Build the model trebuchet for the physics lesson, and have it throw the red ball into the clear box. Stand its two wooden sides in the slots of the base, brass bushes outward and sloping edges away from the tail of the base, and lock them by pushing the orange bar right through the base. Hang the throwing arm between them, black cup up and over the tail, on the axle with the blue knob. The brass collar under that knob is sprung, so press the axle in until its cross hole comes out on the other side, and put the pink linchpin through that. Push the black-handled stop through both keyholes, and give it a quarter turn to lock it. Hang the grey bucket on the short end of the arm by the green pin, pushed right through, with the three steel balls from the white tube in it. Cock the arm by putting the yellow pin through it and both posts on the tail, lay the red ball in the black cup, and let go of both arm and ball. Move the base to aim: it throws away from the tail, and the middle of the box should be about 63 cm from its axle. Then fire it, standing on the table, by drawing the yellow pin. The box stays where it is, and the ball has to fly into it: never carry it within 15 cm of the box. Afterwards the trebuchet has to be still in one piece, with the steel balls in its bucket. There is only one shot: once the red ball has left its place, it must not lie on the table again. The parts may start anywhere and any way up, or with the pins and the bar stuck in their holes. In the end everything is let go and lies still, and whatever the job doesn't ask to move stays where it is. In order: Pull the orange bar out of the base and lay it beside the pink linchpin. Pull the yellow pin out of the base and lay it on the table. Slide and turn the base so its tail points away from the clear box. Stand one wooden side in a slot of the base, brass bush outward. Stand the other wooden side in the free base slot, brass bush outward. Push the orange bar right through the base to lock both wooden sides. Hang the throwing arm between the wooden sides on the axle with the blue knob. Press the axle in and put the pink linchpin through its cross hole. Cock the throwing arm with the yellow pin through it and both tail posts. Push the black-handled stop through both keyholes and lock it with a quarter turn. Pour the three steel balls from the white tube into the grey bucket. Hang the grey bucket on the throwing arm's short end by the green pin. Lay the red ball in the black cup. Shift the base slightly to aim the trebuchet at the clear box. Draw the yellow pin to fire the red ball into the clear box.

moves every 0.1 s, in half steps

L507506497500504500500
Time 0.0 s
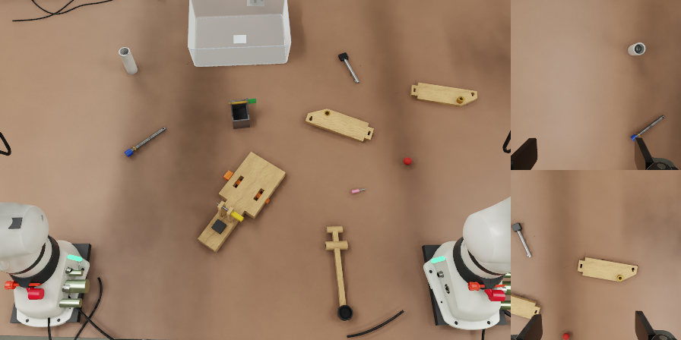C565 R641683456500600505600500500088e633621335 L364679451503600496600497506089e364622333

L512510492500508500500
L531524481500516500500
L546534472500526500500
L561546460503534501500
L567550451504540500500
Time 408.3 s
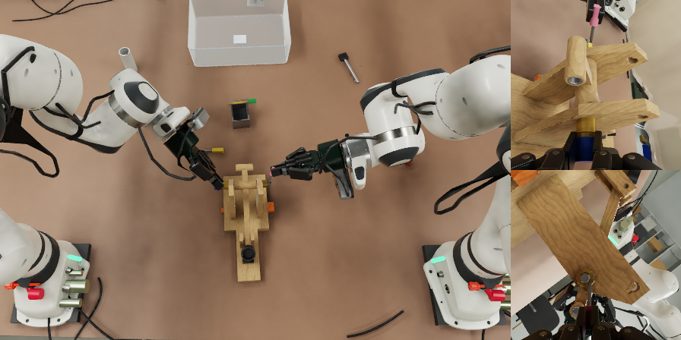C565 R510742361404521483502442419009e606623325 L477751354562551440499424435020e386626335

R495510504504502505490 L492500497
R495510504504502505491 L492500497
R495510504504500505490 L492500497
R495510504 L492500497
R495510504 L492500497
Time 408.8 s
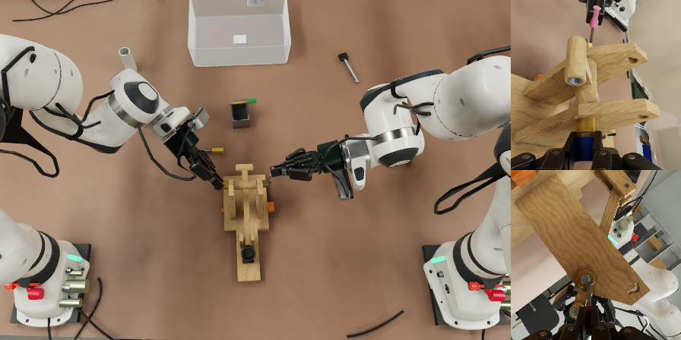C565 R509742361403520483502442419009e605623325 L477751354562551440499424435020e386626335

R496510506 L492500497
R496510506 L492500497
R496510506 L492500497
R499510507 L492500497
R499508507 L492500497
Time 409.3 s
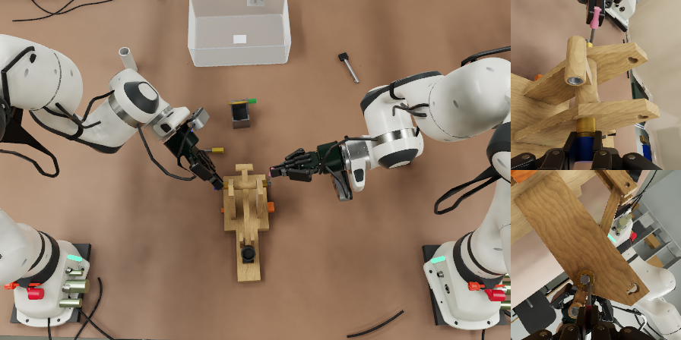C565 R509742361403518483504443418009e603624325 L477751354562551440500424435020e386626335

R499508507 L492500497
R499508507 L492500497
R499508507 L492500497
R499508507 L492500497
R501506511 L492500497
R501506515502502495491 L492500497
R501504517501502493491 L492500497
R503502516499502494491 L492500497
R502498510 L492500497
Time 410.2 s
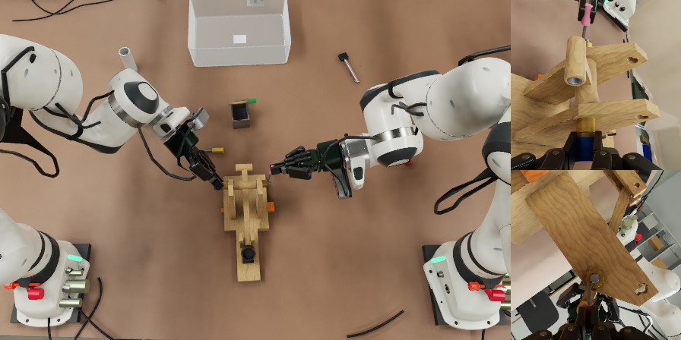C565 R509744363403520485502444417009e602624325 L477751354562551440500424435020e386626335

R501490502 L492500497
R497488499 L492500497
R494488496 L492500497
R495490494 L492500497
R494492492 L492500497
R496492491 L492500497
R495492489 L492500497
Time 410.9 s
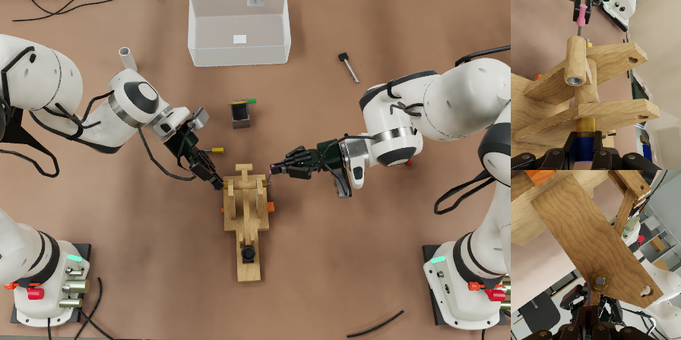C565 R509745364403521485501444417009e601625325 L477751354562551440500424435020e386626335

R494492487 L492500497
R494490487 L492500497
R494488487 L492500497
R494486487 L492500497
R492484488 L492500497
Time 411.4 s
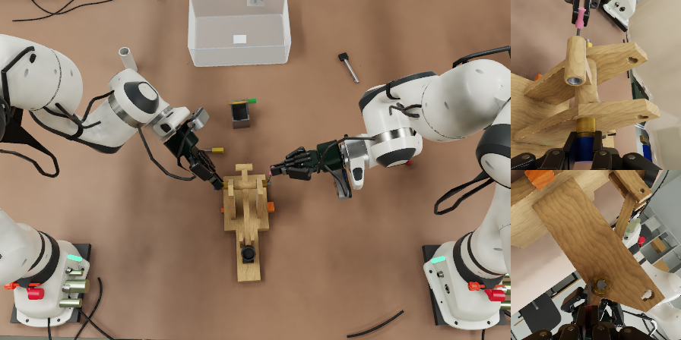C565 R509746363403521485501444417009e600625325 L477751354562551440500424435020e386626335

R493484490 L492500497
R497486493 L492500497
R498486496 L492500497
R502488499 L492500497
R502490499 L492500497
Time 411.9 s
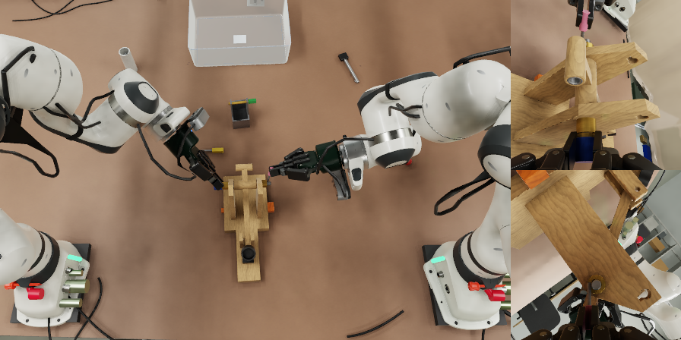C565 R509745362403521484501443418009e601625325 L477751354562551440500424435020e386626335

R502490499 L492500497
R501494497 L492500497
R501496497 L492500497
R501496497 L492500497
R501498497 L492500497
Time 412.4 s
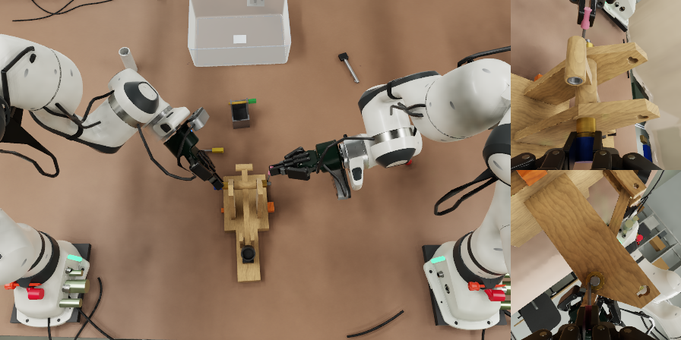C565 R509744363403521485501443418009e602624325 L477751354562551440499424435020e386626335

L492500497
L492500497
L492500497
L492500497
L492500497
L492500497
L492500497
L492500497
R503496496502500504491 L492500497
R505492496501504506491 L492500497
R505490497501504506491 L492500497
R506488499503502505491 L492500497
R505490502 L492500497
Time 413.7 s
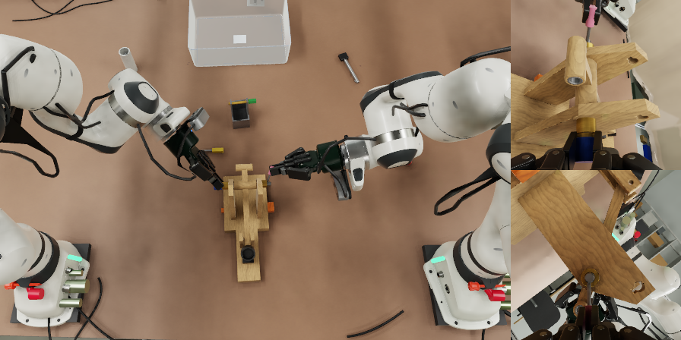C565 R509743362403519485501442419009e603624325 L477751354562551440499424435020e386626335

R504494505 L492500497
R503498505 L492500497
R501502506 L492500497
R500504504 L492500497
R499508503 L492500497
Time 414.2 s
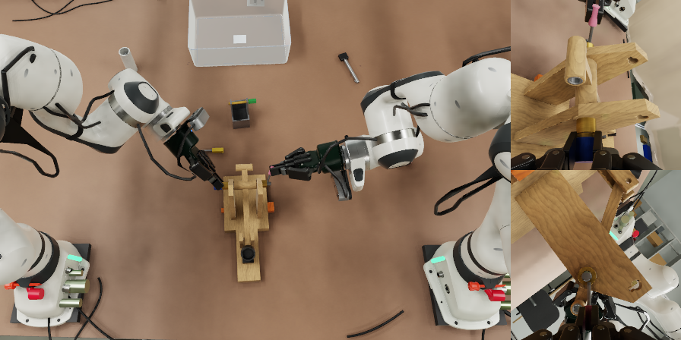C565 R509742362403518485502442418009e604623325 L477751354562551440499424435020e386626335

R499508503 L492500497
R500510500 L492500497
R501512502 L492500497
R501514502 L492500497
R499514503 L492500497
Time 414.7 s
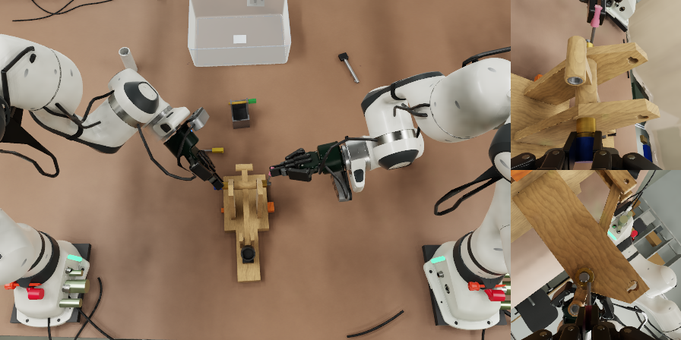C565 R509742361403517485503442418009e604623325 L477751354562551440499424435020e386626335

R500514504 L492500497
R500514504 L492500497
R501514506 L492500497
R499514507 L492500497
R498512505 L492500497
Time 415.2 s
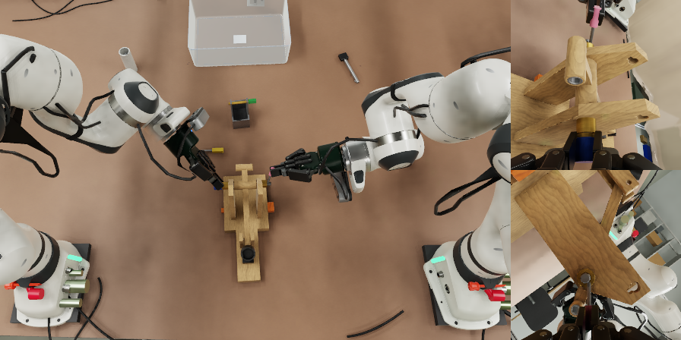C565 R509742361403517485502443418009e603624325 L477751354562551440499424435020e386626335

R500512504 L492500497
R499512503 L492500497
R500510500 L492500497
R499508498 L492500497
R499506498 L492500497
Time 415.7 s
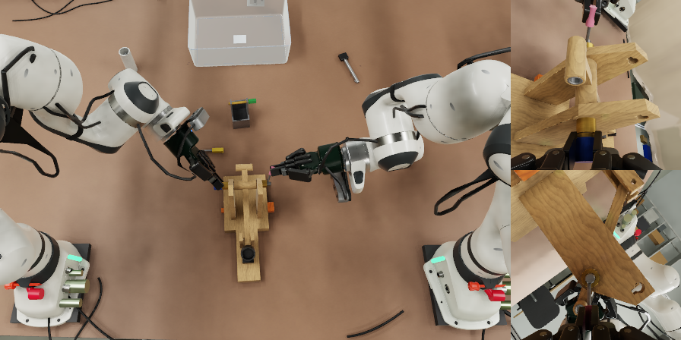C565 R509743362402517487501444417009e602624325 L477751354562551440499424435020e386626335

R498506496 L492500497
R498506496 L492500497
R498506496 L492500497
R498506496 L492500497
R498506496 L492500497
R500504496 L492500497
R500504496 L492500497
R499504494 L492500497
R499504494 L492500497
R502500495498500501491 L492500497
R502494495496502502491 L492500497
R503492496 L492500497
R504490498 L492500497
R504490498 L492500497
R504490498 L492500497
R502490499 L492500497
R499492498 L492500497
R498494496 L492500497
R499496494 L492500497
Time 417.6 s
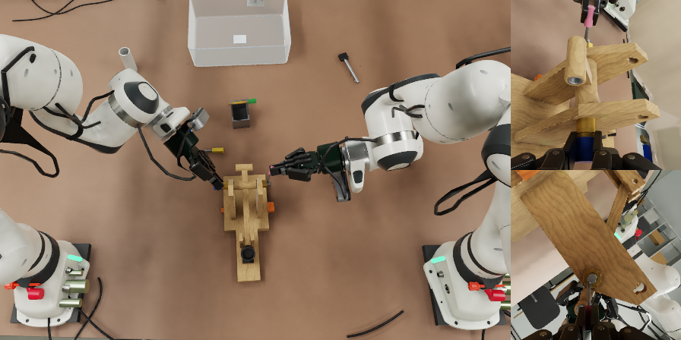C565 R509743362402517487501444417009e602624325 L477751354562551440499424435020e386626335

R499498494 L492500497
R498500492 L492500497
R500502491 L492500497
R500502491 L492500497
R500502491 L492500497
R500502491 L492500497
R500502491 L492500497
R500502491 L492500497
R500502491 L492500497
R500502491 L492500497
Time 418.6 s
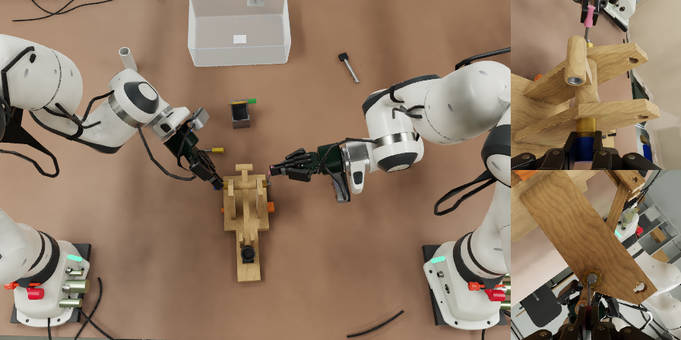C565 R509743362402517488500443418009e601624325 L477751354562551440499424435020e386626335

R500502491 L492500497
R500502491 L492500497
R500502491 L492500497
R500502491 L492500497
R500502491 L492500497
R500502491 L492500497
R500502491 L492500497
R498496492 L492500497
R499488494499500503491 L492500497
R501486493 L492500497
R502484495 L492500497
R502484495 L492500497
R503484496 L492500497
R500484496 L492500497
R497486495 L492500497
R497488493 L492500497
R496490491 L492500497
R498492490 L492500497
R497494488 L492500497
R497494488 L492500497
R499496487 L492500497
R499496487 L492500497
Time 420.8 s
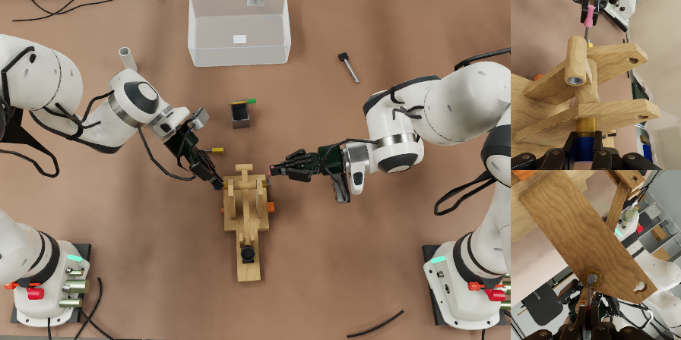C565 R509743362402516489500442418009e601624325 L477751354562551440499424435020e386626335

R499496487 L492500497
R499496487 L492500497
R499496487 L492500497
R499496487 L492500497
R499496487 L492500497
R499496487 L492500497
R497496488 L492500497
R497496488 L492500497
R497496488 L492500497
R497496488 L492500497
R497496488 L492500497
R497496488 L492500497
R499496485502500504491 L493500499504502503490
R501498484 L492500502
R503498483 L492500502516504501490
R506500484 L492502502528502502490
R507500486 L492502502535502504490
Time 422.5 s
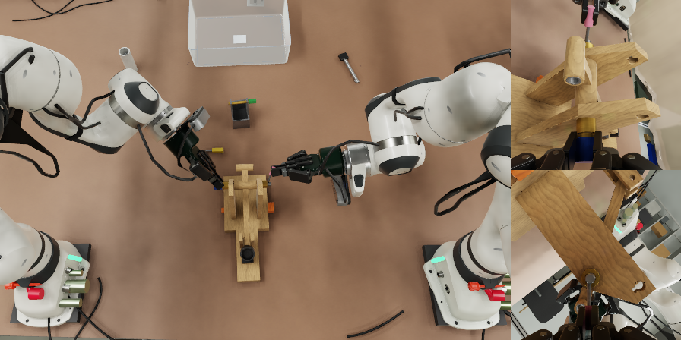C565 R510743362402515490500442419009e601624325 L478751355561553442498427432020e386625334

R507500488 L492502502537500504490
R506500489504496498491 L491500500520500504490
R506502489503494496491 L491500500501498502490
R503502488503492492491 L490500498485498501490
R503502488504490489491 L490500498473498499490
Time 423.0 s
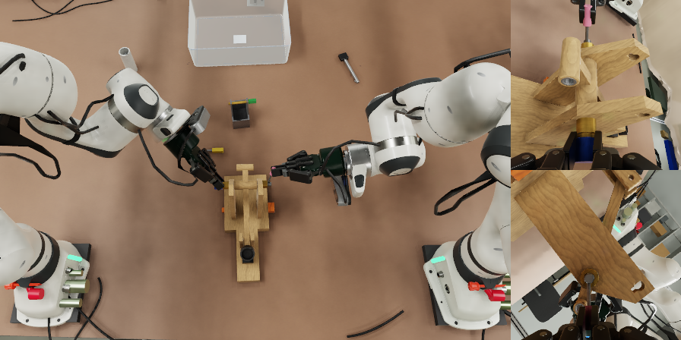C565 R510743361402514490500442419009e602624325 L478751355561557445499432427020e385624332

R501502488503484483491 L490500498460500499490
R497504488504480476491 L490500498449500500490
R493502490502478471491 L490500498463502502490
R489500492503478470491 L490500498479502503490
R489502490502478471491 L490500498504504505490
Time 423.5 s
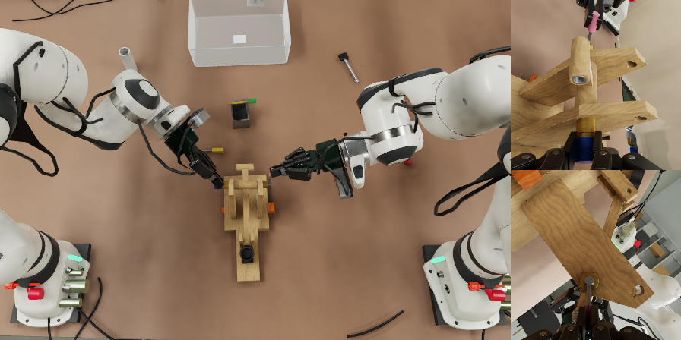C565 R509743361405526481501442418009e606622324 L478751355563544436497419441020e388627339

R488504488502478472491 L489502496521502508490
R488506488501482475491 L490502498530502508490
R489506485501484479491 L490502498535502508490
R493508486501488484491 L489502496519500507490
R496508486501492488491 L487500495503500505490
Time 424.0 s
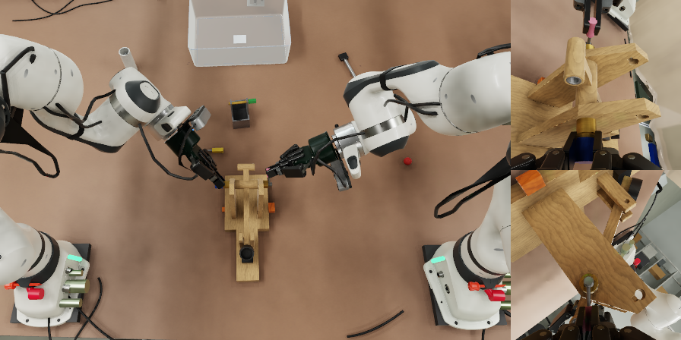C565 R507744361410535474501442418009e608622323 L478751355562552441498426432020e386626335

R499506487502494490491 L486500493
R501506488503494492491 L487500495
R501506488503494492491 L487500495
R501506488501494493491 L487500495
R501506488501494493491 L487500495
R501506488501494493491 L487500495
R501506488501494493491 L487500495
R501506488501494493491 L487500495
R501506488501494493491 L487500495
R501506488501494493491 L487500495
R501506488501494493491 L487500495
R501506488501494493491 L487500495
R501506488501494493491 L487500495
R506504489502498495491 L487500495504502505490
R508500489502502495491 L488500497511504506490
R509502487 L488500497504504505490
R512504483 L488500497495504504490
R510508480 L487500495486504504490
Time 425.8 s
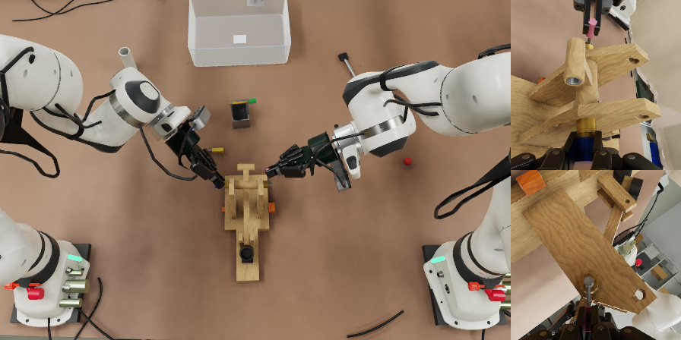C565 R507744361410535475500442418009e608621323 L478751355561552441497427432020e386626335

R509510476 L487500495478504504490
R506512475 L488500497486504504490
R504516476 L488500497500504504490
R505520473505496496491 L488500497505504506490
R507524472505496496491 L488500497505504506490
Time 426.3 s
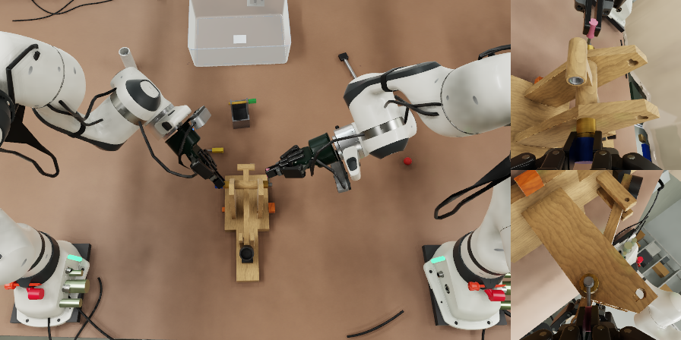C565 R507744361409535476499442419009e608621323 L478751355562549439497424435020e387626337

R507522472505494496491 L488500497505504506490
R507520472505494496491 L488500497505504506490
R507520472505494496491 L488500497505504506490
R507520472505494496491 L488500497505504506490
R507520472505494496491 L488500497505504506490
R507520472505494496491 L488500497505504506490
R507520472502494495491 L488500497505504506490
R507520472502494495491 L488500497505504506490
R507520472502494495491 L488500497505502506490
R507520472502494495491 L488500497505502506490
R507520472502494495491 L488500497505502506490
R507520472502494495491 L488500497505502506490
R507520472502494495491 L488500497505502506490
R507520472502494495491 L488500497505502506490
R507520472502494495491 L488500497505502506490
R507510481502494495491 L486502498520502506490
R507500492502494495491 L486502498537502507490
R509502487502494495491 L486502498519502507490
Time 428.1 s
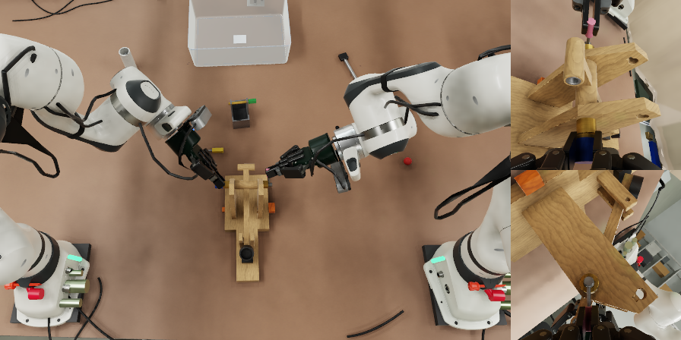C565 R507744361409535477499442418009e608621323 L478751355561553441497428431020e387626336

R512506483502494495491 L488500497494502505490
R509508478502494495491 L485500496470502503490
R508510474502494495491 L485498496455502503490
R505514473502496495491 L486500498478502504490
R502520472503496496491 L486502498504502505490
